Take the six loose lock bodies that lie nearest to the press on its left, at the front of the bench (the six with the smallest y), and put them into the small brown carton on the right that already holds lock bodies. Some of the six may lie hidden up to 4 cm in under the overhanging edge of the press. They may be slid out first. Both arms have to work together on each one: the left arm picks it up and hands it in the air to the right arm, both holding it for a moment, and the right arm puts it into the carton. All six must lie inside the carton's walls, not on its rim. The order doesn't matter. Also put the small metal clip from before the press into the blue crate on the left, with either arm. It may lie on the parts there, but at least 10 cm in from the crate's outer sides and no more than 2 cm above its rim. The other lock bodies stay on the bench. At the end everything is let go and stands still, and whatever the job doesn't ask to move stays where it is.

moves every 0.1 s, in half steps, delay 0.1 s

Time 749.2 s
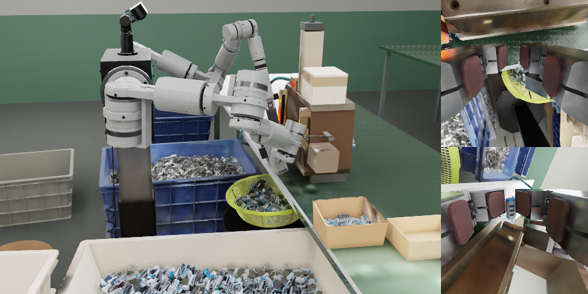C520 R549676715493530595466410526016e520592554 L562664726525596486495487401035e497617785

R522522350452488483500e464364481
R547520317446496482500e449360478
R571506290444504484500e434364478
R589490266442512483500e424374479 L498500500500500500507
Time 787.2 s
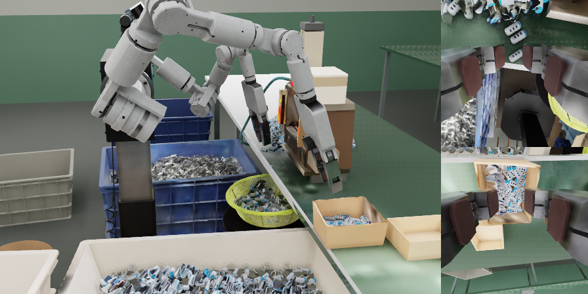C520 R586653578532594513485492598052e474528541 L552685763523597508529501404038e490637797

hold
L500500500500500500508
hold
hold
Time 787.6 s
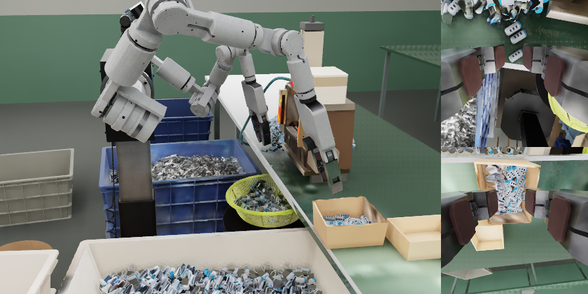C520 R586653578532594513485492598053e474528541 L552685763523597508529501404038e490637797

hold
L500500500500500500507
hold
hold
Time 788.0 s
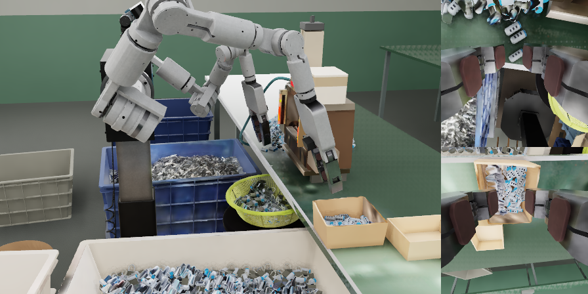C520 R586653578532594513485492598052e474528541 L552685763523597508529501404039e490637797

hold
L500500500500500500507
hold
hold
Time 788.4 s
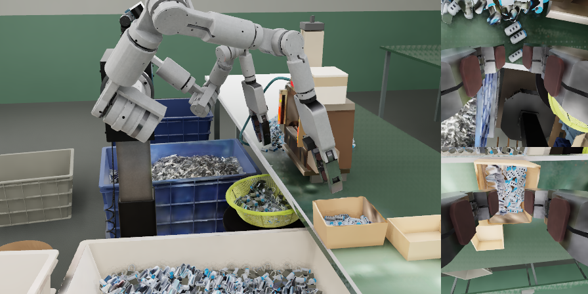C520 R586653578532594513485492598052e474528541 L552685763523597508529501404039e490637797

hold
L500502500500500500507
hold
hold
